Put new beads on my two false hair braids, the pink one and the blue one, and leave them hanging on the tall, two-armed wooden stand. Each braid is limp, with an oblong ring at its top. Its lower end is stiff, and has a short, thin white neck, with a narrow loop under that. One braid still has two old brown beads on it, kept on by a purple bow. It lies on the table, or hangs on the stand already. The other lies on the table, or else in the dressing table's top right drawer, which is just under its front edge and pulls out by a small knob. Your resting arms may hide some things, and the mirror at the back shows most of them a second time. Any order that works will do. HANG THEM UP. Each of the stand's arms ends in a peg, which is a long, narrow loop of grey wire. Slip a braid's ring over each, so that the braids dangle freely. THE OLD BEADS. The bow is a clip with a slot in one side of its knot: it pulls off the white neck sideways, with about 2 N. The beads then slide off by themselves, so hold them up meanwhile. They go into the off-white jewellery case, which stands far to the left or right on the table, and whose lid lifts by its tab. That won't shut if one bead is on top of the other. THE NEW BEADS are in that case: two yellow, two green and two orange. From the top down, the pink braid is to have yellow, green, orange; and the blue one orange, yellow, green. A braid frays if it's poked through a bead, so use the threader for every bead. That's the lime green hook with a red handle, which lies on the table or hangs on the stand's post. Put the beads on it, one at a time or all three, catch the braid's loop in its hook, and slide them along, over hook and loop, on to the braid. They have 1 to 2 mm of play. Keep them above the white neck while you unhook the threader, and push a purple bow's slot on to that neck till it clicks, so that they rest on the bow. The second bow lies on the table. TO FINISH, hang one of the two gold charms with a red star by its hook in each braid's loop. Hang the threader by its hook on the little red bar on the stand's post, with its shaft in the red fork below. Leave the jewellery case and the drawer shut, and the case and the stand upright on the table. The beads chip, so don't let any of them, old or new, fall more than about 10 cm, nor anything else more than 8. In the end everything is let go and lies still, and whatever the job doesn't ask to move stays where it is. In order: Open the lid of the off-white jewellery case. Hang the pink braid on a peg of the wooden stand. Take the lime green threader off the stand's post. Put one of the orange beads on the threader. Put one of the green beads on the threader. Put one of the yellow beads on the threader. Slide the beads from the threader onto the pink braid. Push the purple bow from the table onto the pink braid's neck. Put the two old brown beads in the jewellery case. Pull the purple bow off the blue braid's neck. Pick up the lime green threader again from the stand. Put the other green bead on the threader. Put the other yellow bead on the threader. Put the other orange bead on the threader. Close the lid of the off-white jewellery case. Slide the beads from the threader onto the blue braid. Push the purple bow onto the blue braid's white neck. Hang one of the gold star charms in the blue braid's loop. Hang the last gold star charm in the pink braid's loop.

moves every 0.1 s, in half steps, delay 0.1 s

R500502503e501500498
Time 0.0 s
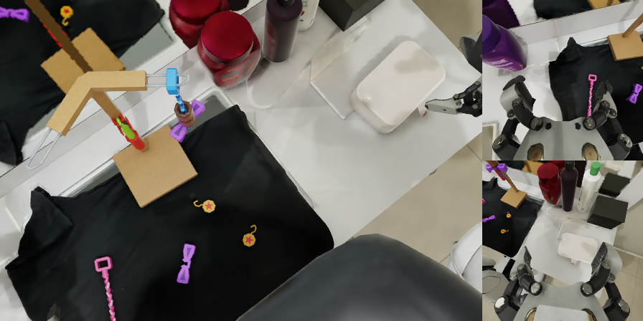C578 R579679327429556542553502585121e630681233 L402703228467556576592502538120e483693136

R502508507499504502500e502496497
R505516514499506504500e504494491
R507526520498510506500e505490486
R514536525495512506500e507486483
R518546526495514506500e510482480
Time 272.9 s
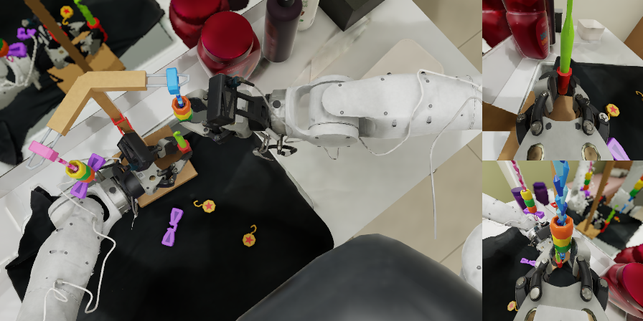C578 R472685311403522506506501600029e611655304 L471728308577516561563495422021e431663211

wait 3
L497494498499492502490
L492490497499484502490
L490482490498474499490
L488478489498468499490
L489476485498466499490
L491474486498466499490
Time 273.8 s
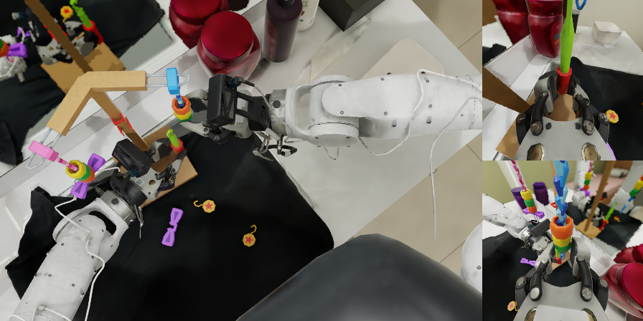C578 R472685311403522506506501600029e611655304 L467725308561518577579495438021e422658202

L493476485497466498490
L491476486497466498490
L491476486497466498490
L492480484497466498490
L492480484498468499490
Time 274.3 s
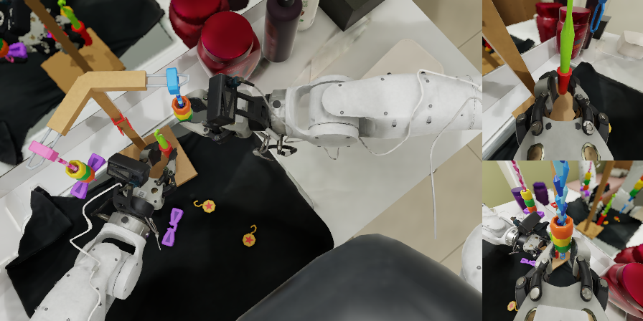C578 R472685311403522506506501600029e611655304 L462719306533519593595494468021e416656191

L492480484497466498490
L491480486497466498490
L492478487498466499490
L491480486496466499490
L492480487497466498490
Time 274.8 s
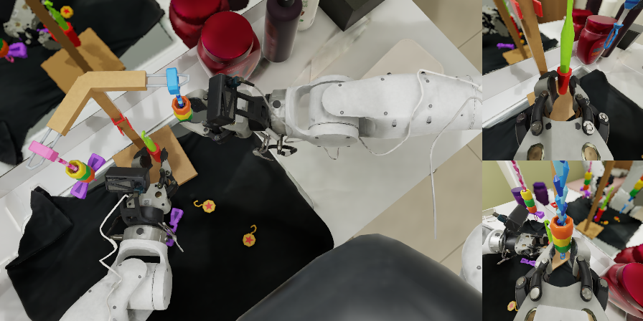C578 R472685311403522506506501600029e611655304 L456713303500521598600495501021e416659187

L494478488498466499490
L494480488498466499490
L494480488498466499490
L475484479497464498490
L497490490497478498490
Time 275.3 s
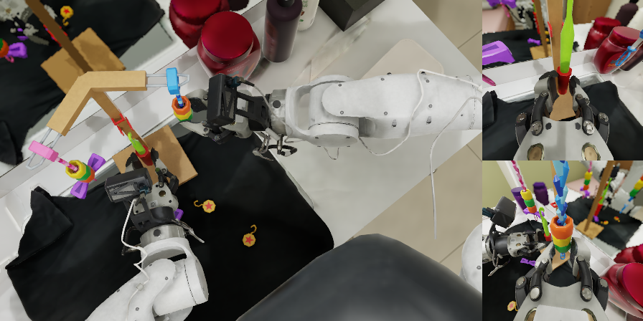C578 R472685311403522506506501600029e611655304 L454707300473522594596495529021e421667186

L477500481495470496490e621644410
L461504476492464497490e622618428
L467510478494474495490e586574454
L483514483495486494490e542532476
L496508492
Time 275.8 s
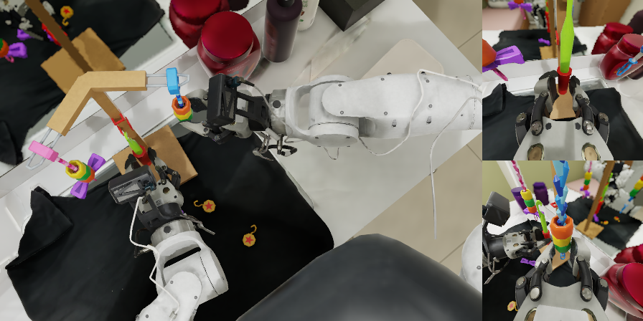C578 R472685311403522506506501600029e611655304 L451706299459524588590495543021e439689174

hold
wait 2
L500498507500498500490
L497498518500496500490
L492498524500496500490e531518515
L490498527500494500490e539522511
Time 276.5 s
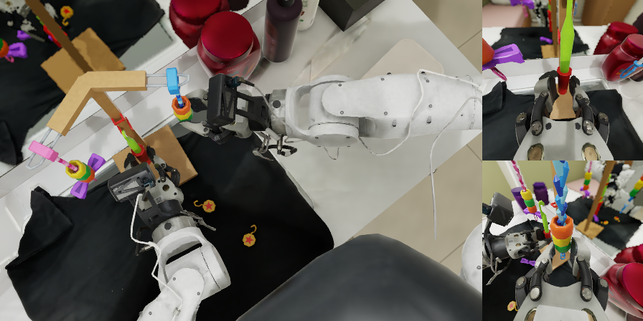C578 R472685311403522506507501600029e611655304 L451705301457524587589495545021e442691175

L492504514
L493504512
L491504513e524512498
L491502513e534516495
L492506507
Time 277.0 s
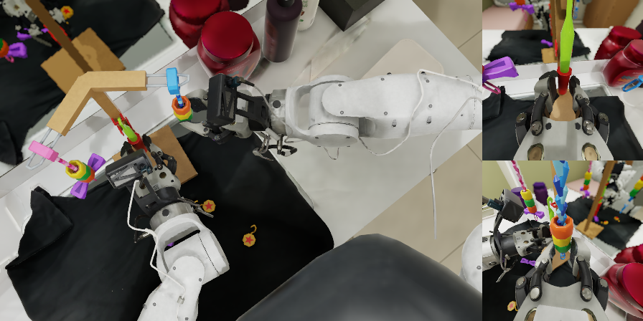C578 R472685311403522506507501600029e611655304 L449705305455524586588495547021e448694177

L492506507
L495504506e529512494
L496504505e537516490
L500514497
L501516496
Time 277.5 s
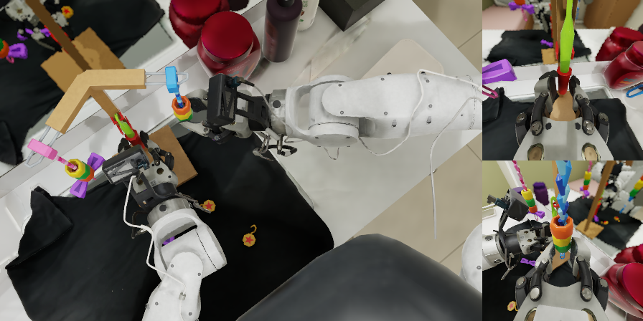C578 R472685311403522506507501600029e611655304 L448705307455524586588495548021e455697176

L500514497
L500508500e524510491
L500506500e523508492
L500506497
L500504497
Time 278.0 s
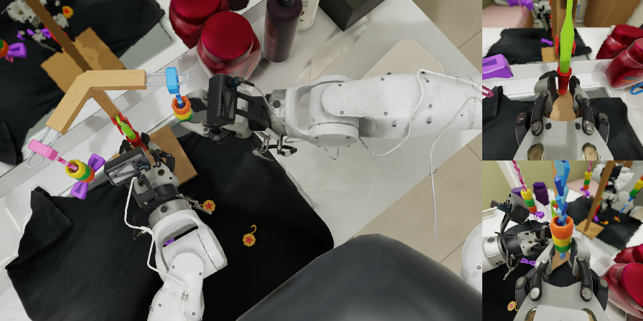C578 R472685311403522506507501600029e611655304 L448707306455524586588495548021e458698175

hold
hold
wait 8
L500500500500500500524
L500500500500500500524
L500500500500500500519
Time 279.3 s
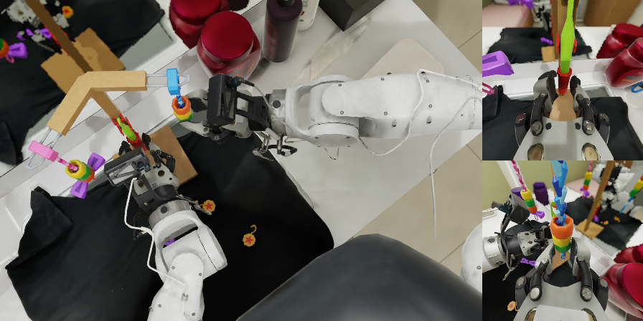C578 R472685311403522506507501600029e611655304 L448707306455524586588495548032e458698175

hold
hold
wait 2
L505500489
L511500481
L514502478
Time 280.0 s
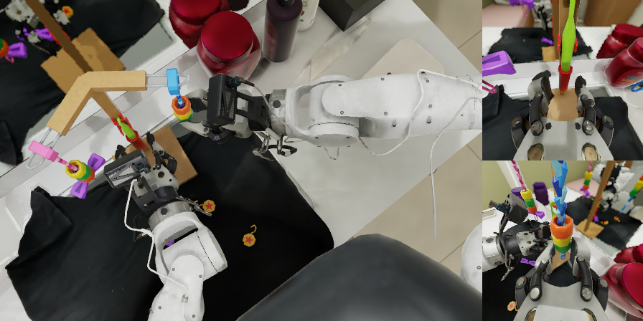C578 R472685311403522506507501600029e611655304 L448707305455524586588495548043e459699174

L509502487e531510481
L507502490e539510481
L507504488
L507502488
L505500489
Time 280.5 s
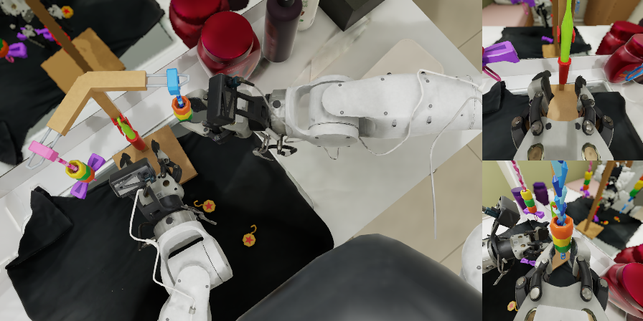C578 R472685311403522506507501600029e611655304 L450707301455524586588495548043e464700170

L505502489e522504484
L508502489e527506483
L506502492
hold
hold
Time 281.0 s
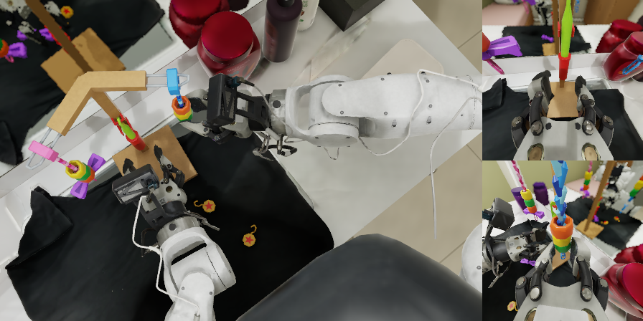C578 R472685311403522506507501600029e611655304 L452708299455524586588495548043e466700167

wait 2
L500504497500504500500e493498492
L501520488494514501500e475494477
L499542474486526505500e452484457
L501556458480536507500e431474442
L502562440475542507500e418460432
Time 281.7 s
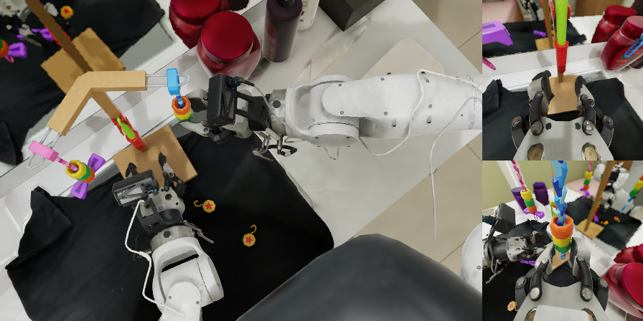C578 R472685311403522506507501600029e611655304 L453713296468530590594498534043e460698161

L507560423472548504500e413444426
L510556408469550505500e413432426
L513546398470548503500e418422432
L514534396472546501500e429418441
L514522403476540499500e443424453
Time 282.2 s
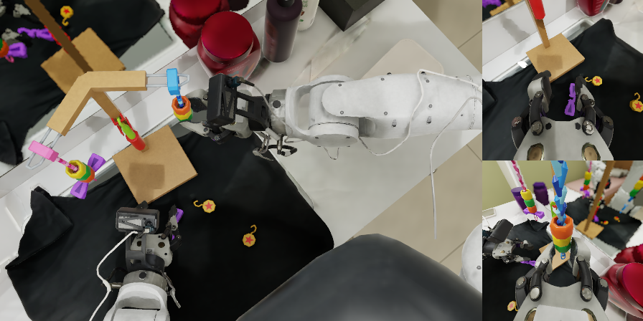C578 R472685311403522506507501600029e611655304 L458728274507552585599503490043e440683144

L510512423483528500500e459438465
L506506452490516500500e477462481
L501502481496506499500e490484493
hold
hold
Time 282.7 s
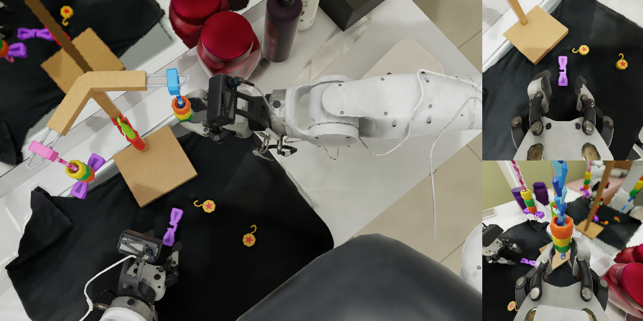C578 R472685311403522506507501600029e611655304 L460730261522561576596500472043e432672137

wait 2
L500510500
L500520500
L500538500
L500548500
L501536498
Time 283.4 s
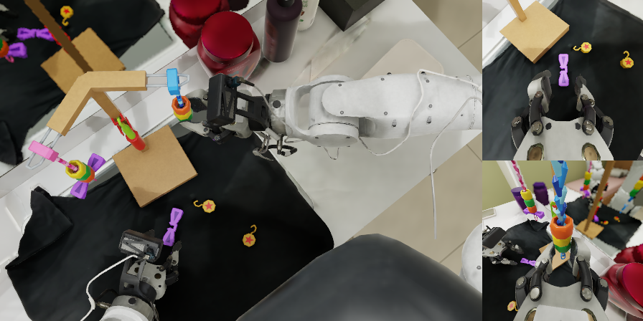C578 R472685311403522506507501600029e611655304 L460735261522561576596500472043e433673138

L501526498
L502524501
L501518498500500500460
L501506498500500500460
L501502498500500500471
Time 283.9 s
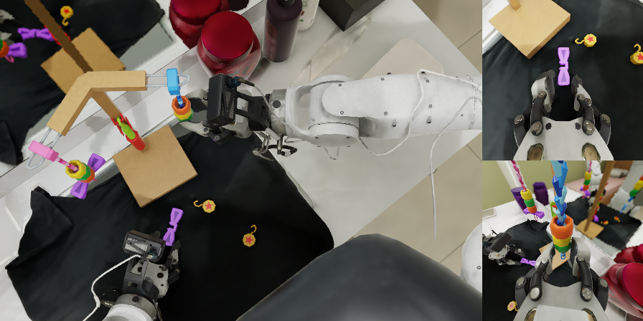C578 R472685311403522506507501600029e611655304 L460740262522561576596500472026e434676139

L501504498498500499479
L501504498497500500479
L501504498499500502479
L501490498
L501478498
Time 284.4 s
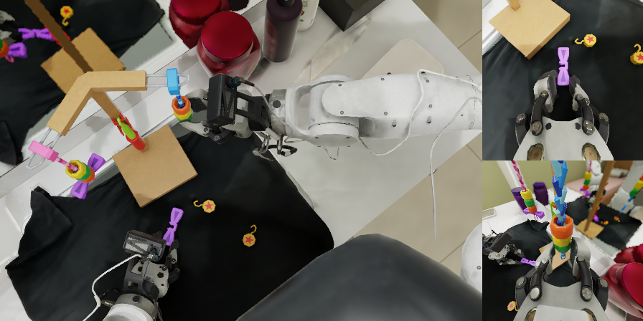C578 R472685311403522506507501600029e611655304 L460740261522562576596500472021e434675139

L499466502
L498464503
L498476503
L499490504
L498496503
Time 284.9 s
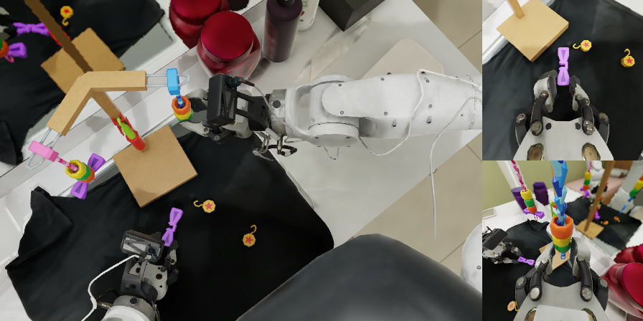C578 R472685311403522506507501600029e611655304 L460735261522562575596500472021e433673138

L499496502
L499496502
L499496502
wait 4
L499490514e498504509
L500462544503498500490e495514531
L506422579e490526557
L520384601507502498490e484528585
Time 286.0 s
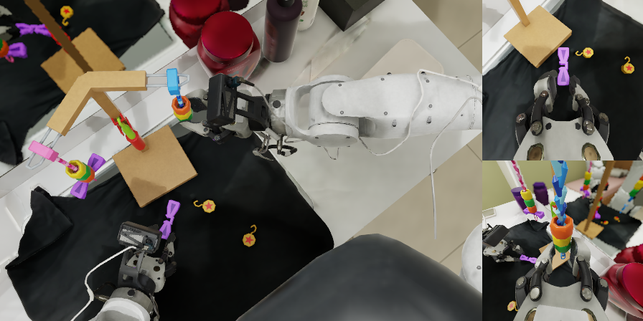C578 R472685311403522506507501600029e611655304 L459728269521562575596500474021e431675145

L533358606508506499490e480524605
L547350592507510500490e479512613
L555358570506514502490e479500609
L553386546505514504490e484492590
L537428524502510504490e490492557
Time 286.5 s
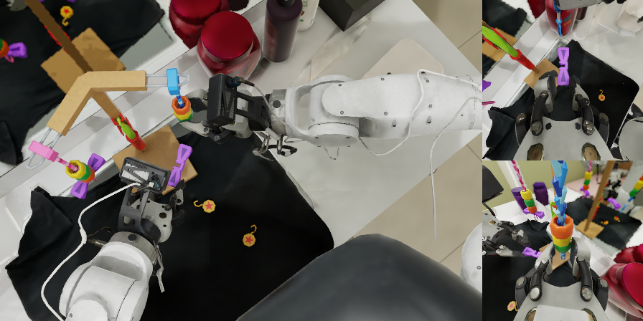C578 R472685311403522506507501600029e611655304 L469698287526560576594500467021e428679166

L518470509e497496525
L506492502
L504500501
L504500501
L503502500
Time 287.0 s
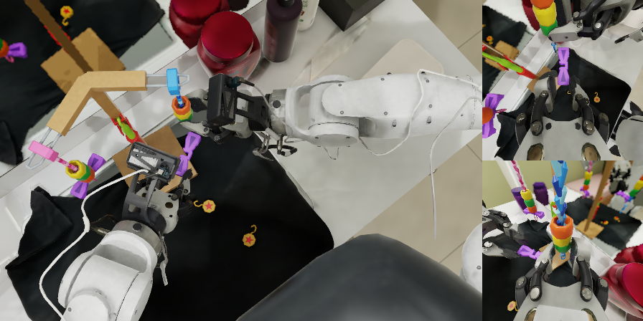C578 R472685311403522506507501600029e611655304 L472691289527560575593502464021e426678173

L503504500
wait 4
L505500514
L510500527
L514498542
L514500552498500499490
L509498552
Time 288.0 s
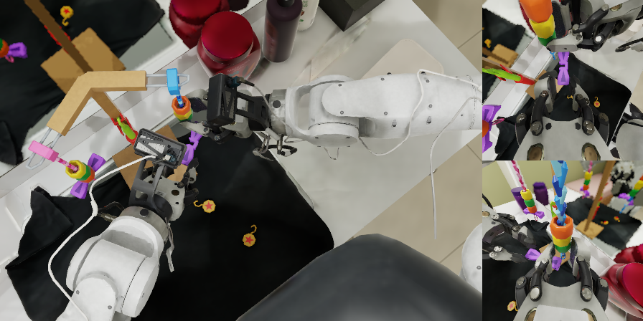C578 R472685311403522506507501600029e611655304 L475692296528560575593501464021e428679179

L501498546
L489498532
L481498523
L477498515
L476496512
